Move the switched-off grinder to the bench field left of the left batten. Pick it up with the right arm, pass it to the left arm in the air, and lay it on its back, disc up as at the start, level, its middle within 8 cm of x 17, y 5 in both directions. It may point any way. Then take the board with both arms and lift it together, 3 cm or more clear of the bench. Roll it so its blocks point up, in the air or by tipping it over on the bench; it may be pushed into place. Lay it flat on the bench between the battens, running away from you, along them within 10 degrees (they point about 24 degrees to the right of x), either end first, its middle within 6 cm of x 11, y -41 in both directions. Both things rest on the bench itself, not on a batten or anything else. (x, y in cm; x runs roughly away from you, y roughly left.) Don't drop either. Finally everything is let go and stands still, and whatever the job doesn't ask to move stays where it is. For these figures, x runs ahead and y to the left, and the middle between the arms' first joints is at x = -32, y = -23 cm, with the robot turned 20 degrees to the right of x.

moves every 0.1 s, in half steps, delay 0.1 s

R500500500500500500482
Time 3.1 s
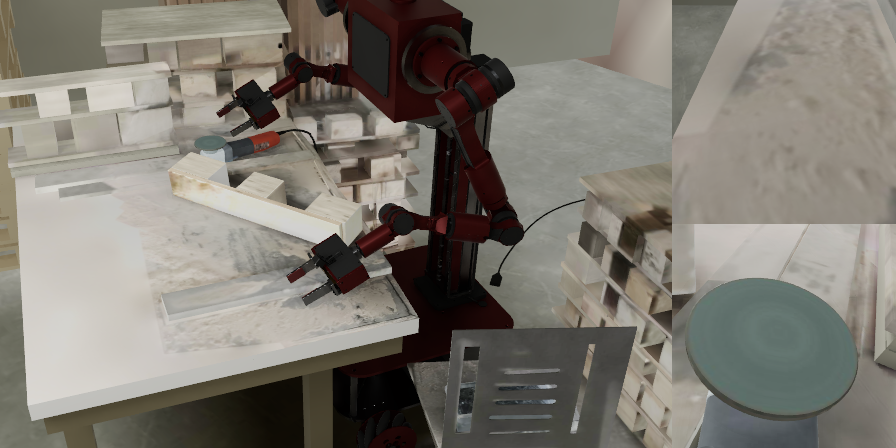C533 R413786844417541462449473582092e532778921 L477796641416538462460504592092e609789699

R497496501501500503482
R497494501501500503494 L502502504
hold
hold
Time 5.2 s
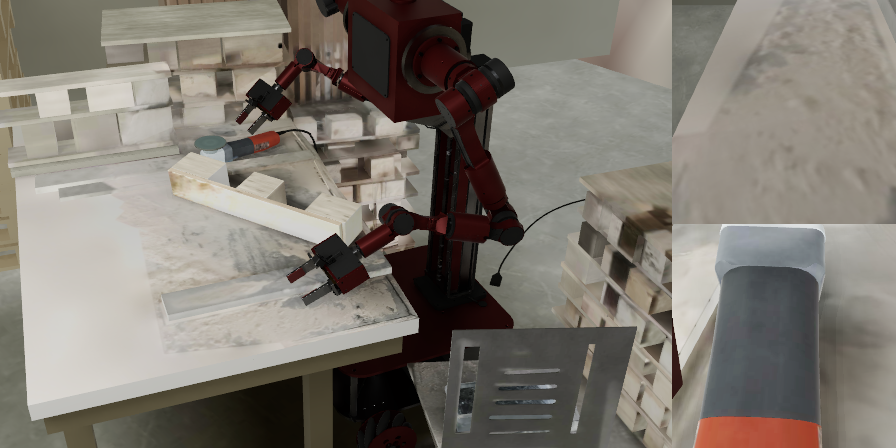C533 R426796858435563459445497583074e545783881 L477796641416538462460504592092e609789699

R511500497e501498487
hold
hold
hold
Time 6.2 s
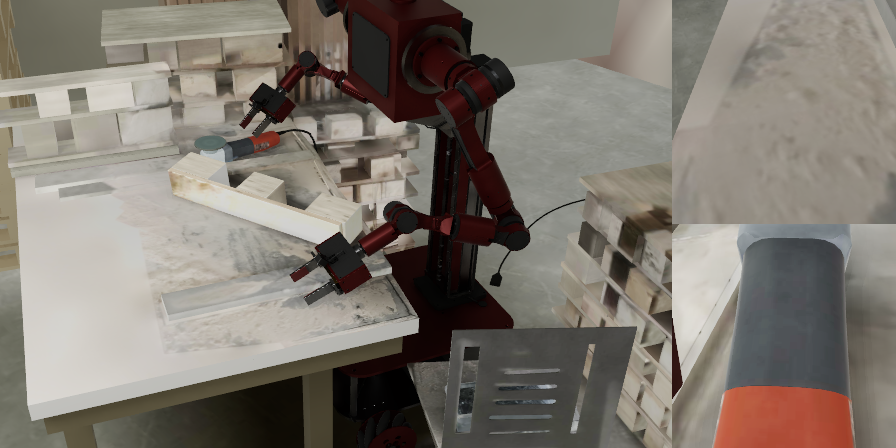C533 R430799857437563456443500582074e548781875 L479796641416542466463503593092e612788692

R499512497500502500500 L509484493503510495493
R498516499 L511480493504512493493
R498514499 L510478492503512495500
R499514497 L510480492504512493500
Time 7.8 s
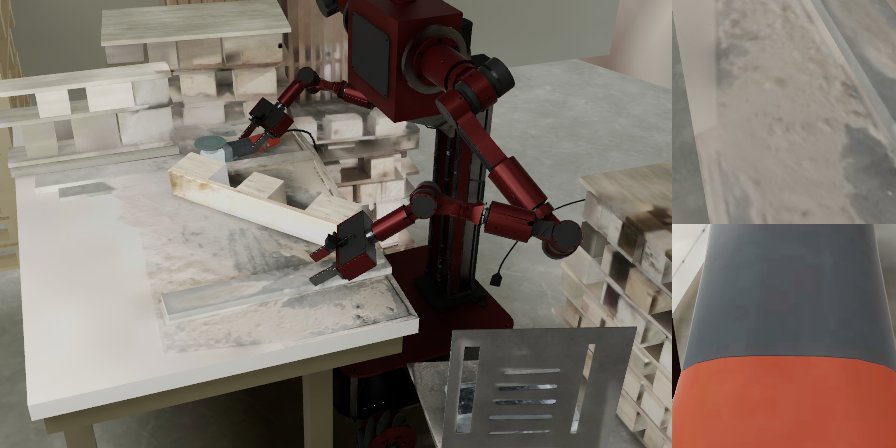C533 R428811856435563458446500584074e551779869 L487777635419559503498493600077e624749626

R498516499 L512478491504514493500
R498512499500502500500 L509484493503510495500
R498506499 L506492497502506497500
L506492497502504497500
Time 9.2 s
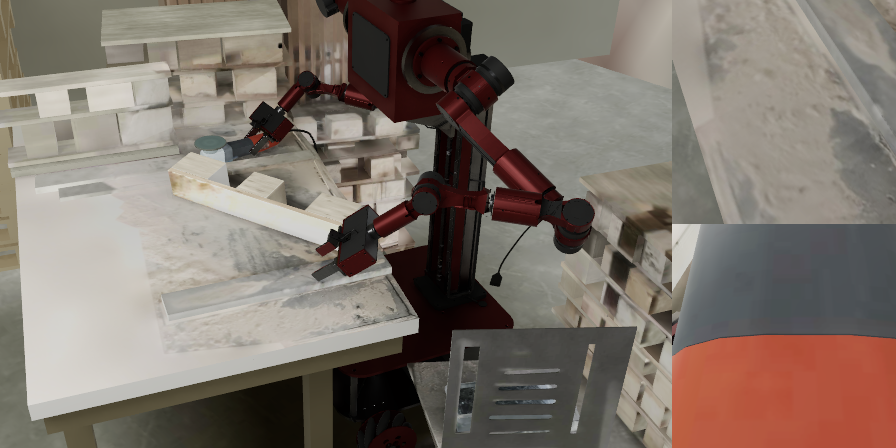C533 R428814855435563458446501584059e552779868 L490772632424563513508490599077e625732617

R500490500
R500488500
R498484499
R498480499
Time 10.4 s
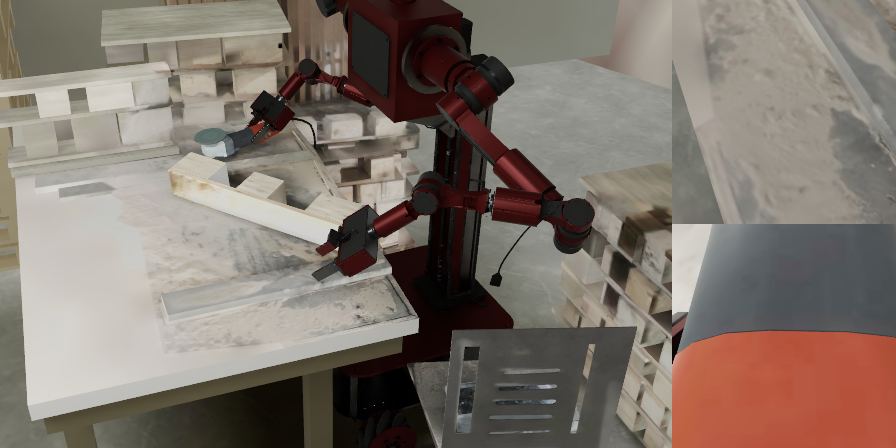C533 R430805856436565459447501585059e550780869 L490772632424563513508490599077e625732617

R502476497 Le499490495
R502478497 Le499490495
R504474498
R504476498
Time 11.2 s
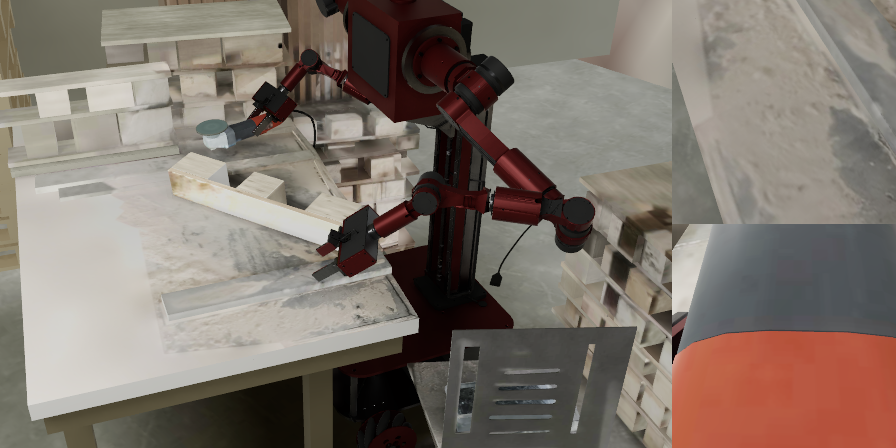C533 R431797855436565459447501585059e549781870 L490772633424563513508490599077e625731616

R502484497
R504484498
R504484498
R502486497
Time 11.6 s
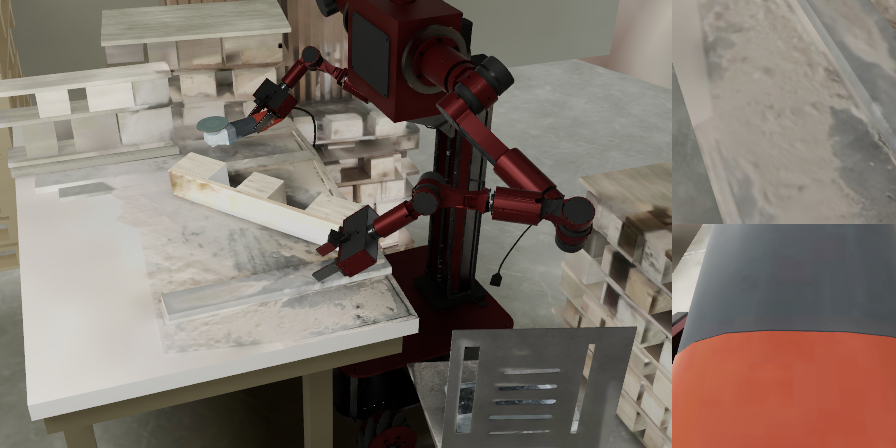C533 R432794855436565459447501585059e548781871 L490772633424563513508490599077e625731616

R502486497
R501488498
R501490498
R501490498
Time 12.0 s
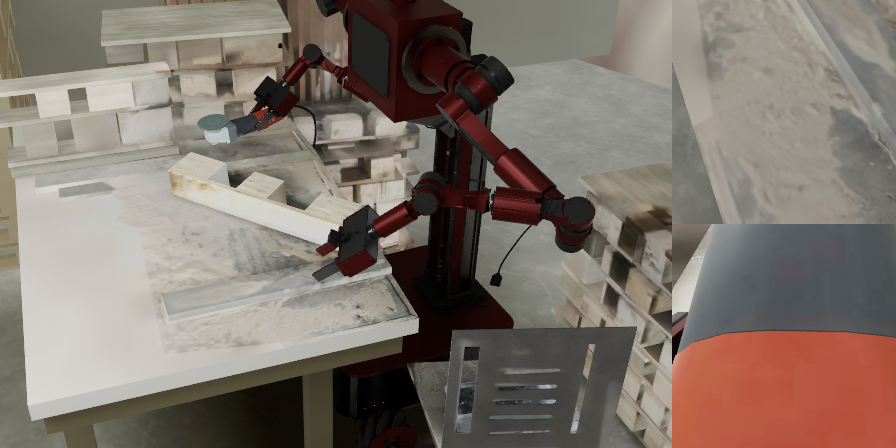C533 R433793855436565459447501585059e548781871 L490772633424563513508490599077e625731616

R500488496
R500490496
R499490497
R501490498
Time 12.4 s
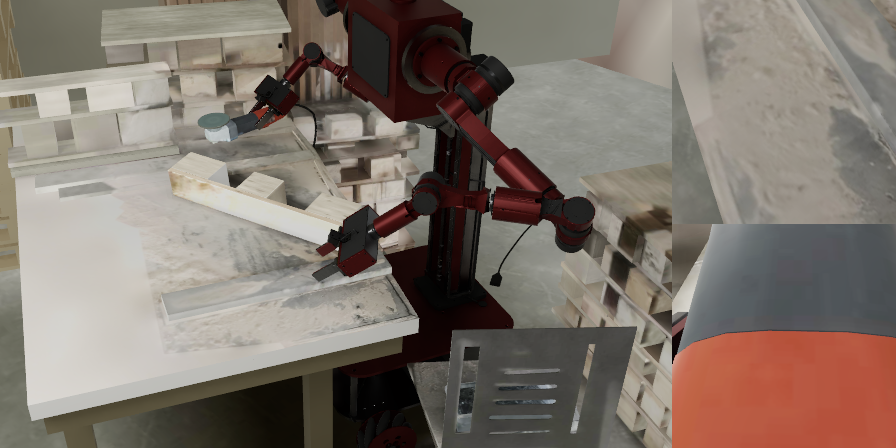C533 R434791855436565459447501585059e548781871 L490772633424563513508490599077e625730616

R501490498
R501490498 Le499490495
R499492497 Le499490495
R499494497
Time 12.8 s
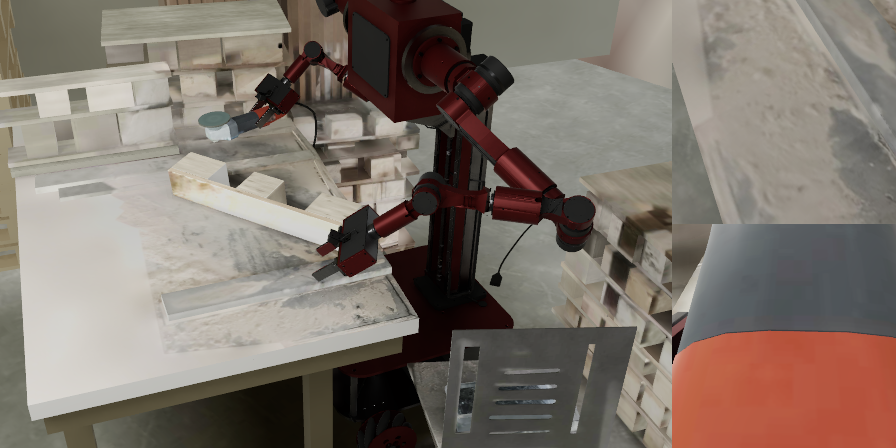C533 R434790855436565459447501585059e548781872 L490772633424563513508489599077e625730616

R499492497e497502512
R499490497e496502514
R500490500
R501490498
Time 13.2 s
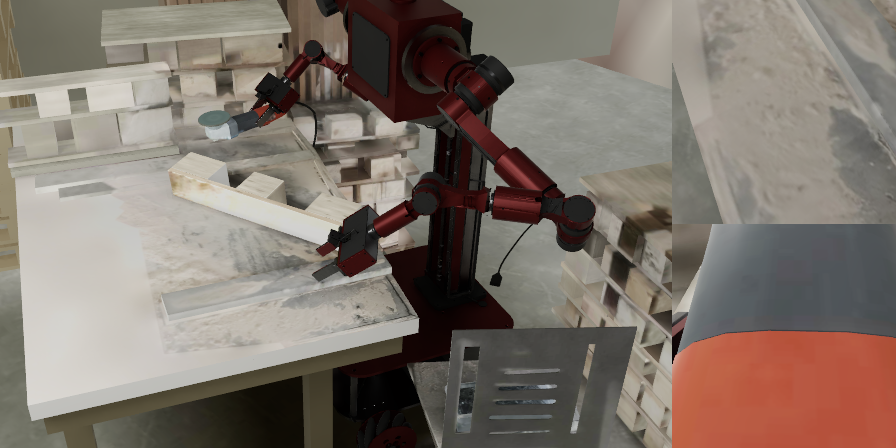C533 R434789855436565459447501585059e548781873 L490772633424563513508489599077e625729616

R499492497
R499494497
R498496499
R498496499
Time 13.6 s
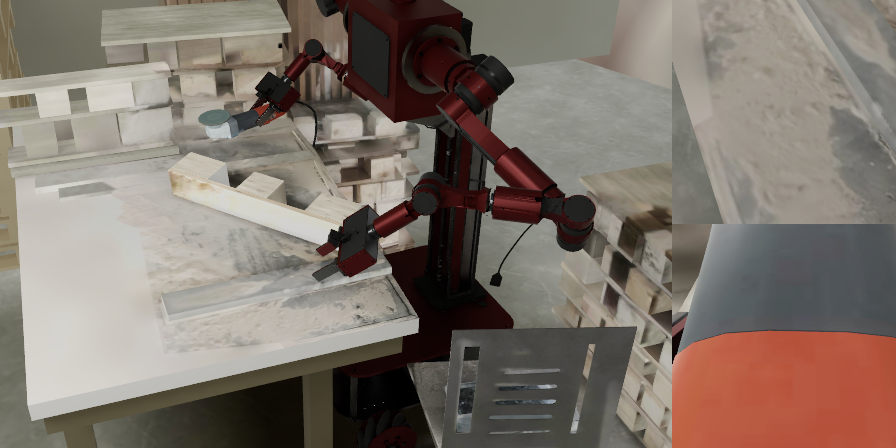C533 R434788855436565459447501585059e547782874 L490772633424563513508490599077e625729615

R498496499
R499496497
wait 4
R498496492e493504500
R492488470496494502490e486508501
R486478441490488506490e474512501
R483466414486484508490e465516500
R486454390483480509490e455520501
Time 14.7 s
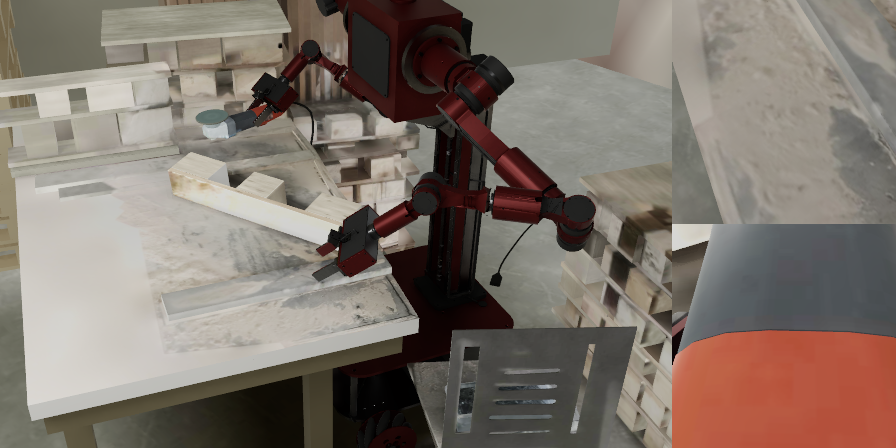C533 R432785846437561452442503581059e543783874 L490772633424563513508490599077e625729615

R493446370482474510490e442524503
R502440358482470510490e435524504
R516436350485468510490e425524505
R534438348487464511490e422522507
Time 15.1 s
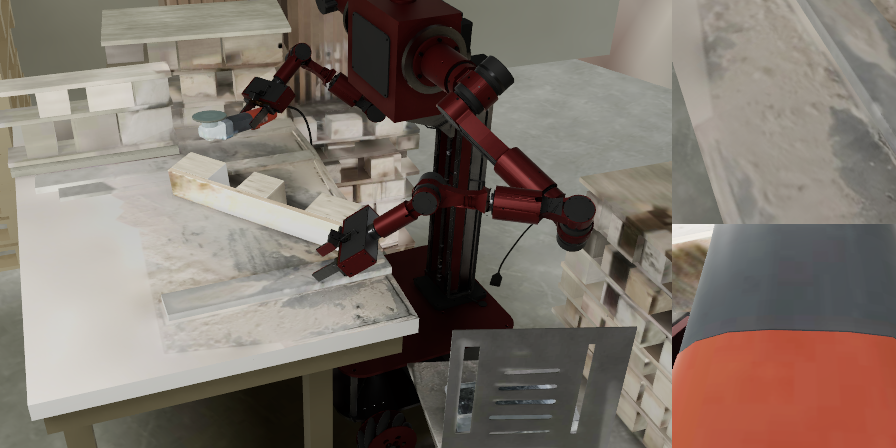C533 R432774817445550434427509568059e532788875 L490772633424563513508490599077e625729615

R551444354489462510490e421520509
R567456363492462509490e418516510
R578470374495462509490e416512513
R588486389501464505490e411508513
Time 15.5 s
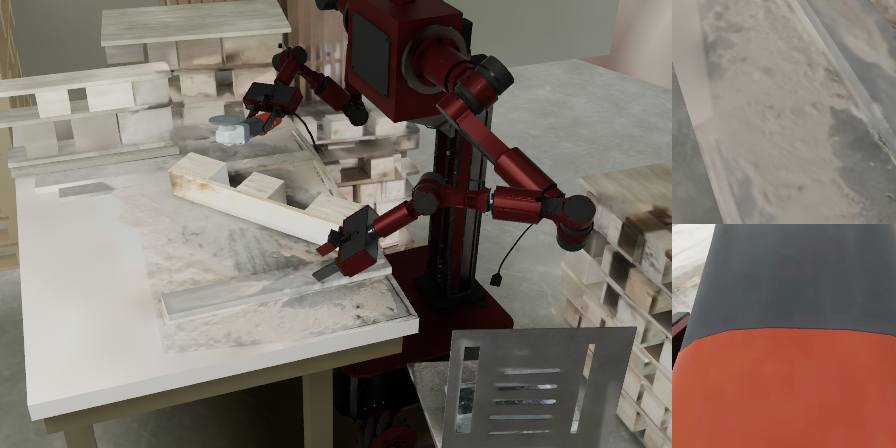C533 R444764787463542417411509544059e515792877 L490772633424563513508490599077e625729615

R591502408506466506490e410504512
R590516425508466507490e415500515
R582530444510470506490e421496516
R573540459513476505490e426494515
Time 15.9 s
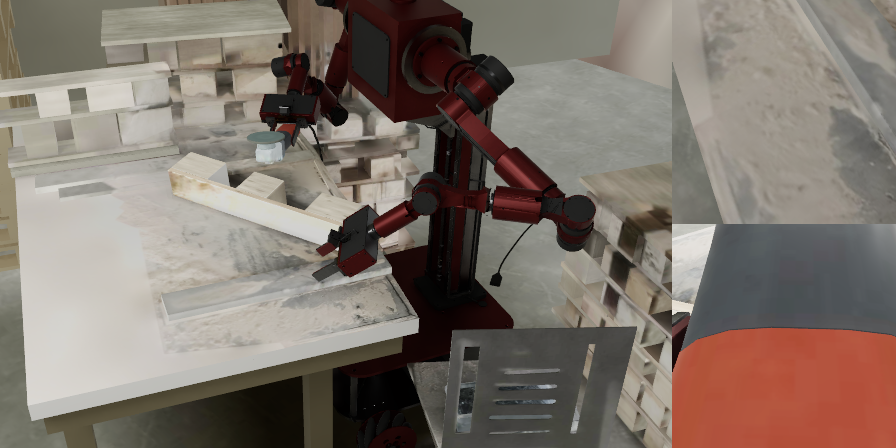C533 R464766769484545412402505520059e497793880 L490772633424563513508490599077e625729615

R562546474514480504490e434492514
R549544484512484503490e444490513
R537540492510488503490e455492513
R525530496507492504490e467492509
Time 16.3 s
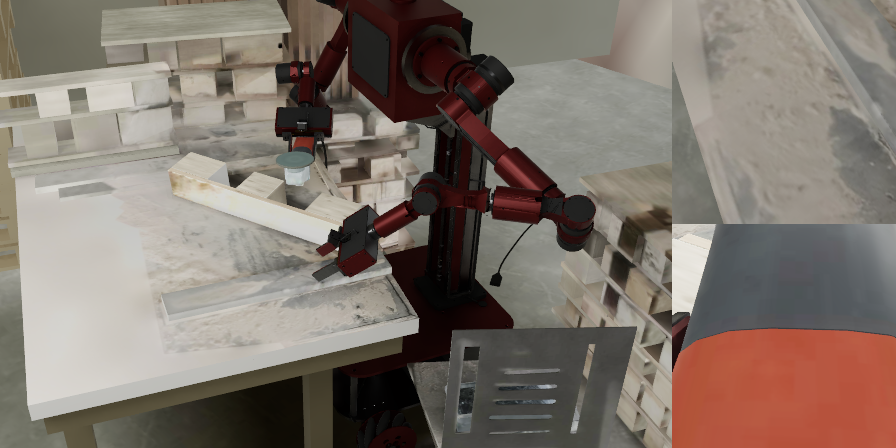C533 R476774764495552415400503508059e485791882 L490772633424563513508490599077e625729615

R511518497505496503490e482496503
R501506498e492498498
hold
hold
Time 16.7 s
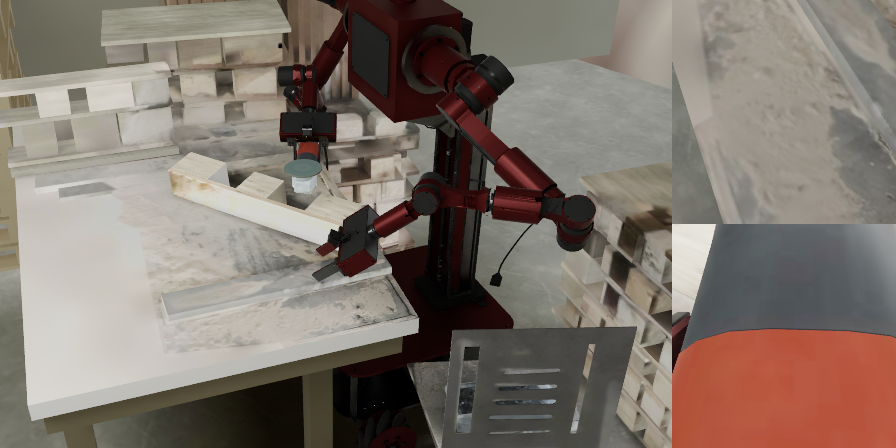C533 R480779764497555417400501504059e480790883 L490772633424563513508490599077e625729615

hold
R496498500
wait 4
L499500497498502499500e498492496
L499498495497504498500e493482489
L497494489494504494500e486468480
L496490484489508491500e478452473
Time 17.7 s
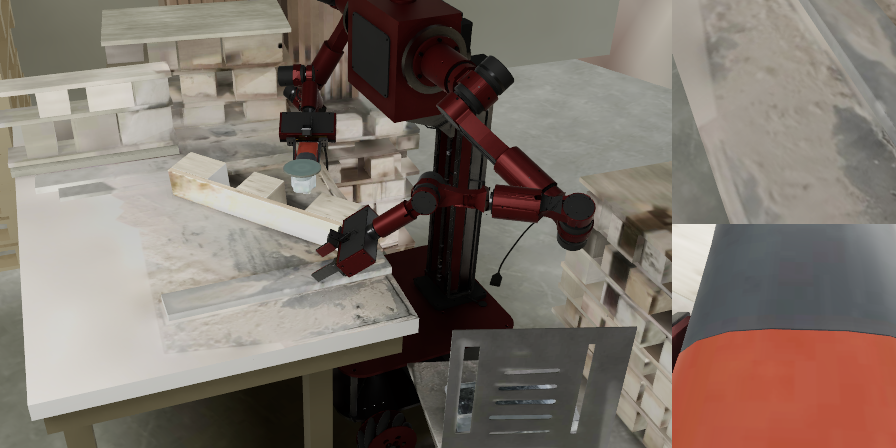C533 R479779764497555417400501504059e480790883 L490772632425565513510491599077e624726614

L492484479484510491500e471438467
L487480479483512490500e463424464
L482474480481516489500e451412462
L474468485479518488500e438404464
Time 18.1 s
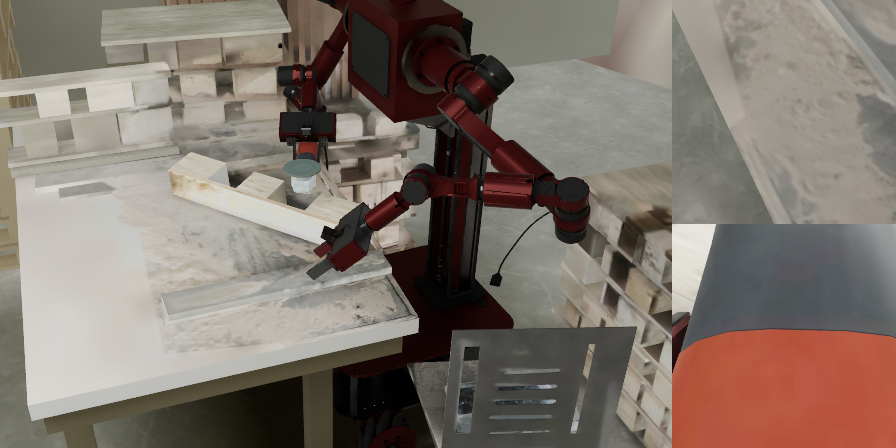C533 R479779764497555417400501504059e480790883 L488768627430571511517501599077e616713607

L466462491478520487500e424396467
L457458502475524488500e411390473
L450460522476526486500e397390481
L439450534477528489500e386388493
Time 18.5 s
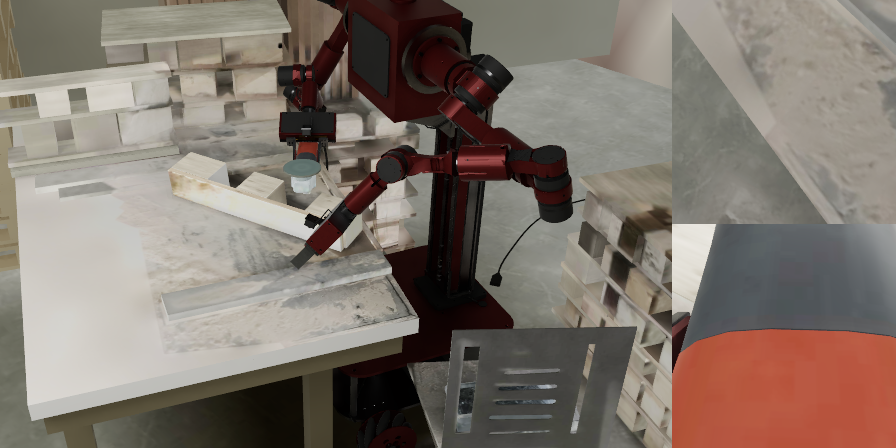C533 R479779764497555417400501504059e480790883 L480760626439579508533515593077e600691601

L433452556478532487500e376390506
L429458577479534488500e365396521
L430464600481536489500e360406534
L435470622482538487500e355414549
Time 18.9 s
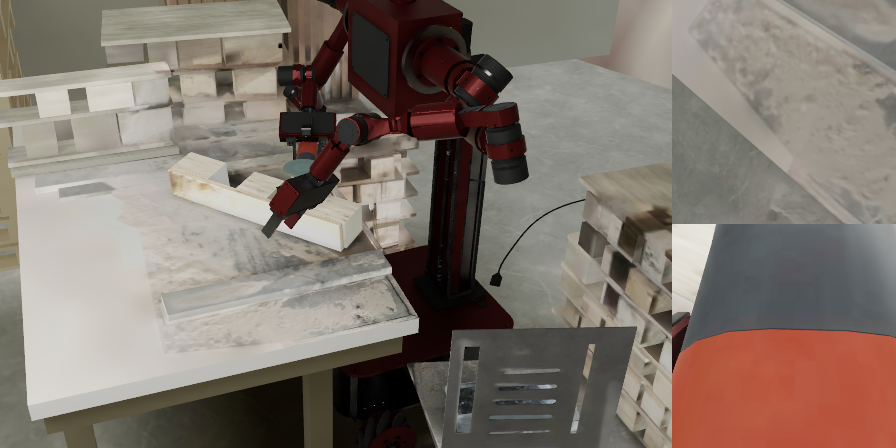C533 R479779764497555417400501504059e480790883 L466750639448585508555526580077e574669603

L441480644485540486500e353424565
L451490662489540487500e355438577
L467500675492540486500e361450587
L484510685492542486500e367462596
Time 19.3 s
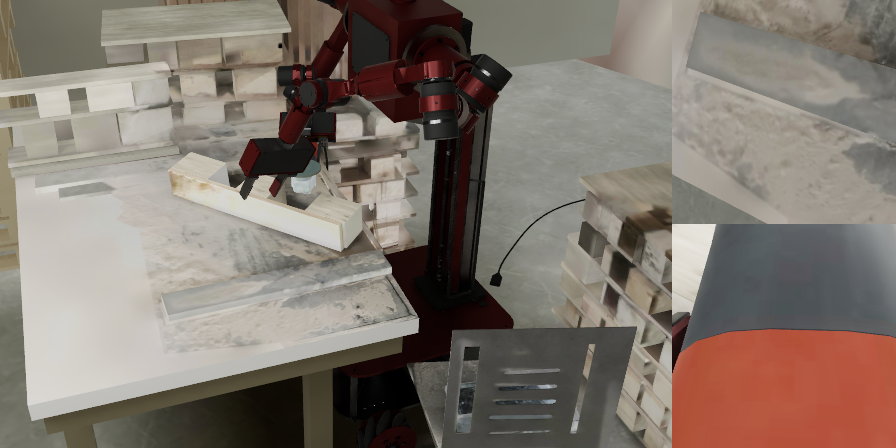C533 R479779764497555417400501504059e480790883 L455746665457590512574527561077e548655614

L503518689495542485500e376474604
L521524689497540485500e388484608
L536526684498538483500e398494610
L551528674500538484500e411502608
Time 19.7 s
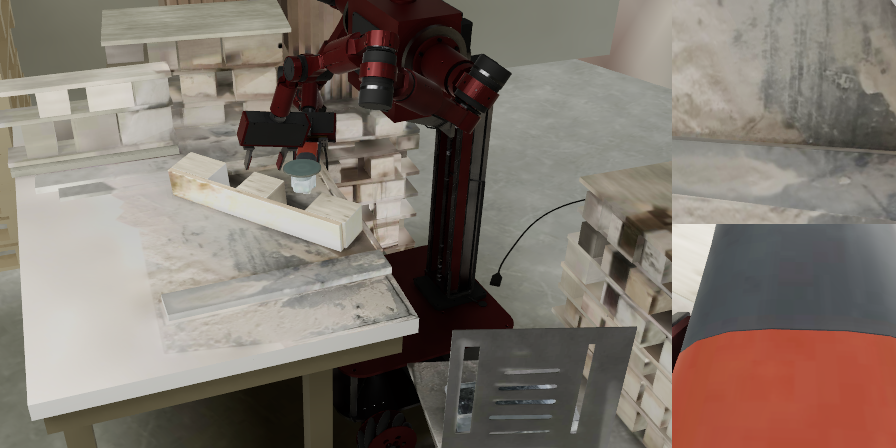C533 R479779764497555417400501504059e480790883 L455749709474594520593519532077e520649638

L561530661502534485500e426506603
L567528643502532485500e436510597
L569524624502528485500e448514588
L565520603501522487500e460514576
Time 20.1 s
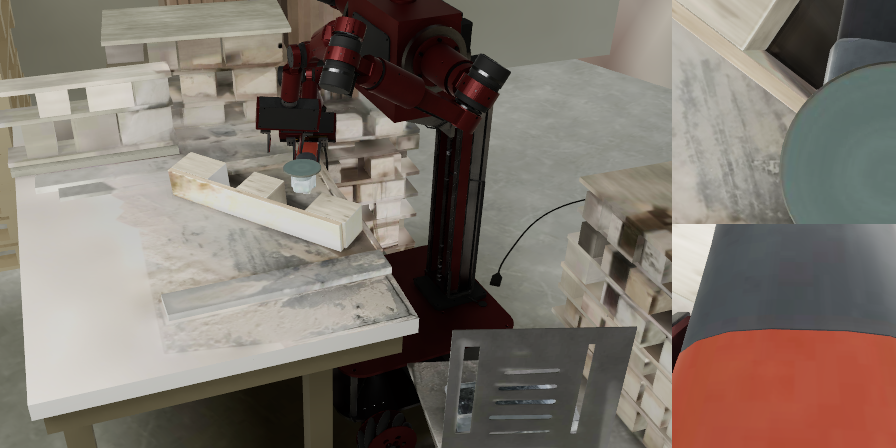C533 R479779764497555417400501504059e480790883 L468755741490596526599508509077e505650658

L556516582502518489500e469512561
L543512558502514492500e479510543
L525506533500508496500e489506526
L511502513e496502511
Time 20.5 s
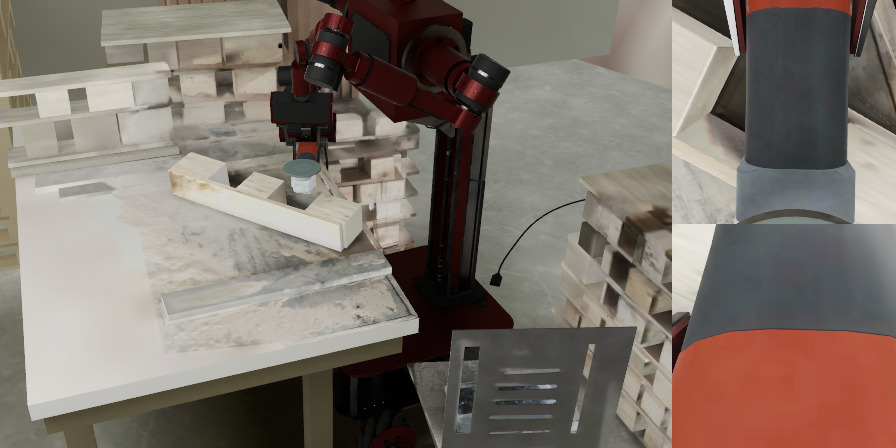C533 R479779764497555417400501504059e480790883 L478758756499596527600501497077e499652669

L504500505
hold
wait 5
L500512500
L499524497
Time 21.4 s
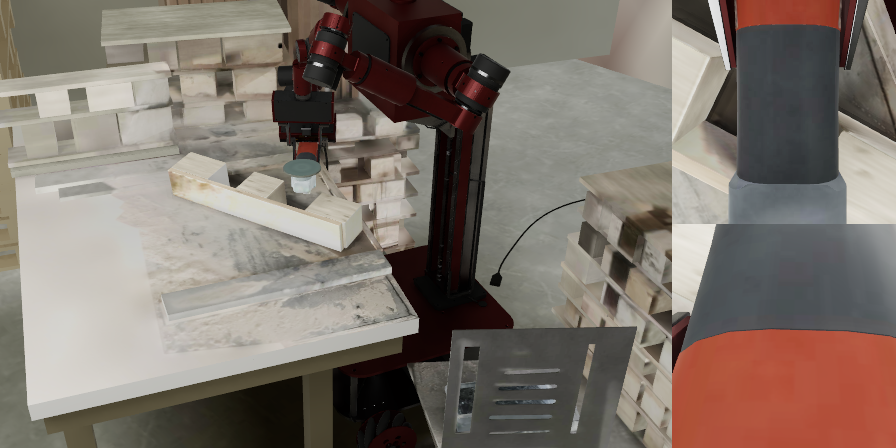C533 R479779764497555417400501504059e480790883 L478758757500596527600501496077e498652671

L499522497
L501522498
L501526498
L501528498
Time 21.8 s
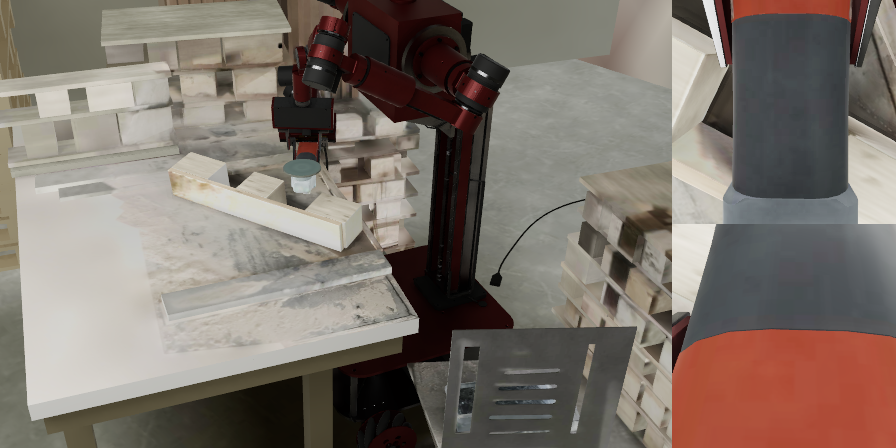C533 R479779764497555417400501504059e480790883 L478763757500596527600501496077e497654671

L501528498
L501528498
L500526500
L499524502
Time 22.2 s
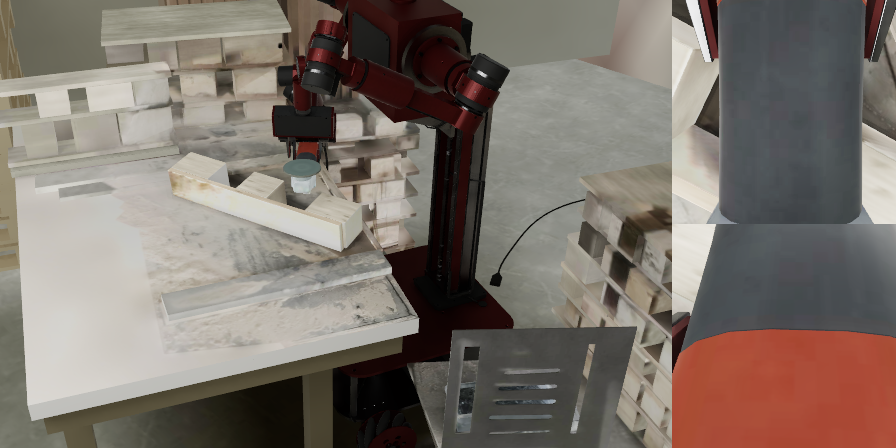C533 R479779764497555417400501504059e480790883 L478769757500596527600501496077e496657672

L501526503
L501528503
L501530503
L502530504
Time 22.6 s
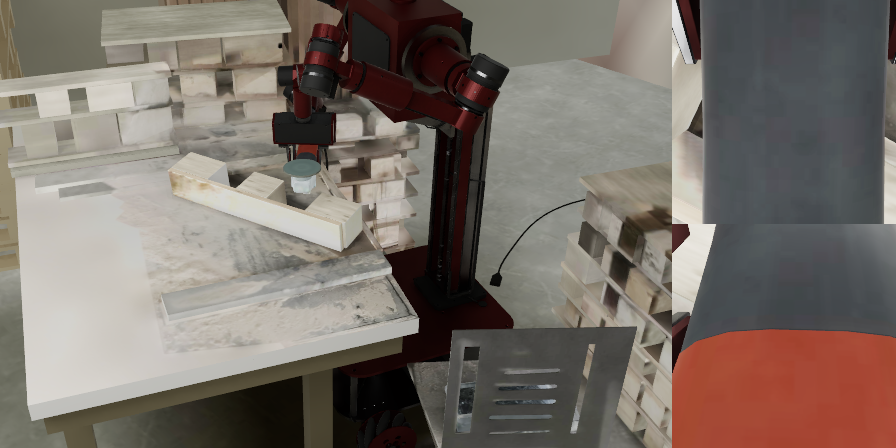C533 R479779764497555417400501504059e480790883 L478774757500596527600501496077e494659674

L502524504
L500522504
L499526506
L501522505
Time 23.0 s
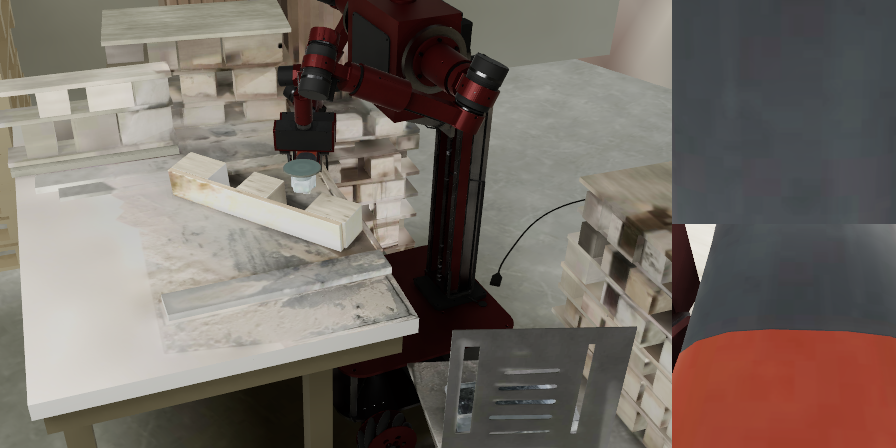C533 R479779764497555417400501504059e480790883 L479780758500596527600501496077e493662677

L502510501500502500460
L500502500500502500460
L500500500500500500460
L500500500500500500460
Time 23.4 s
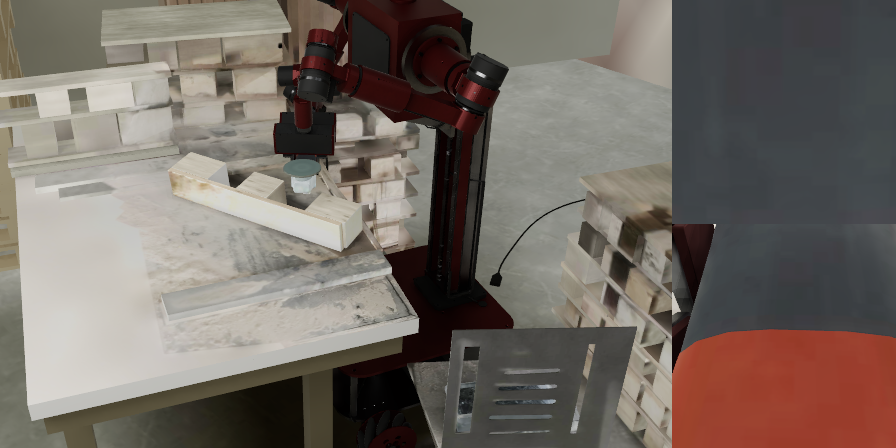C533 R479779764497555417400501504059e480790883 L479782758500596527600501496059e492663678

L500500500500500500460
R501500498500500500534
R501500498500500500534
R502502501501500498522
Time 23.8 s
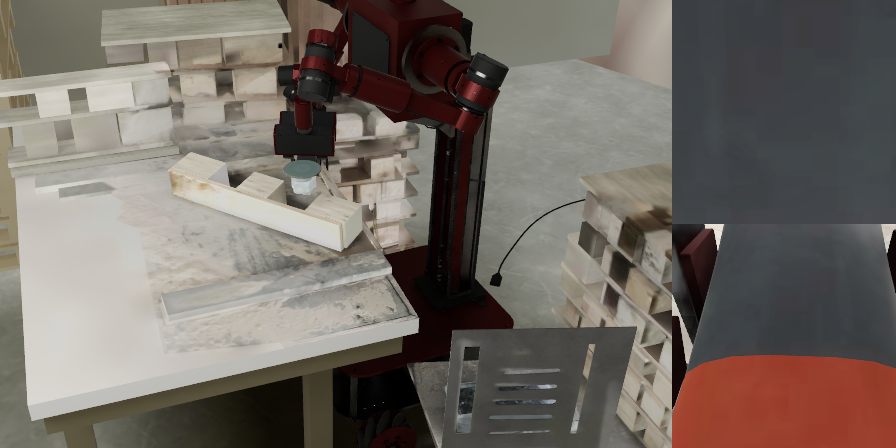C533 R479777763497554416400500504081e480790883 L480783758501597526600500495059e492663678

R501504503
hold
hold
R500490504
R500478507
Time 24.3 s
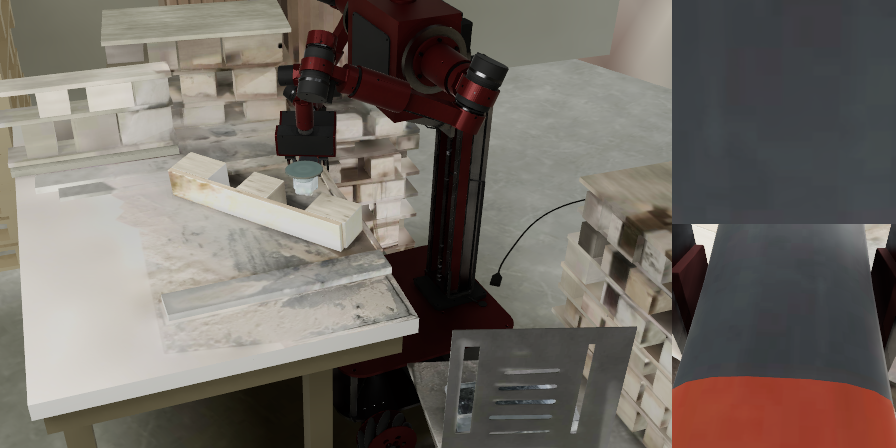C533 R479777763497554416400501504092e480790883 L480783758502596526600500495059e491664678

R500480507
R501482505497498501500
R501482505
R499482506498498499500
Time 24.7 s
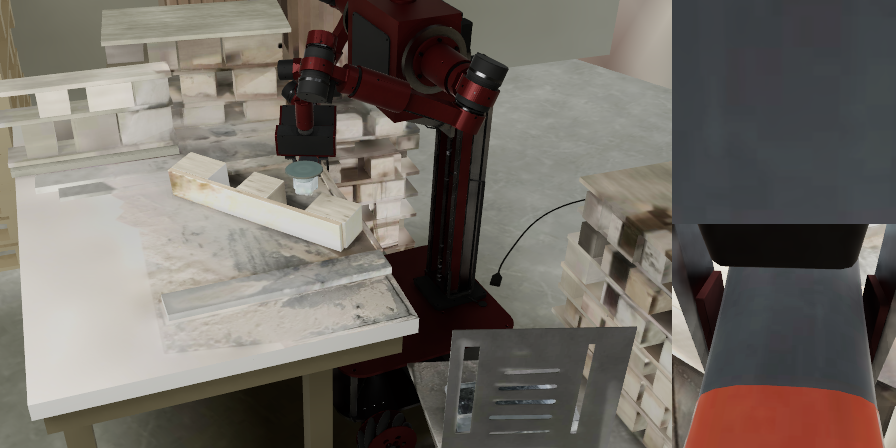C533 R480772764498553415400501503092e478790881 L480783758502596526600500495059e491664678

R499482506
R501484505497498501500
R501486505
R500490504
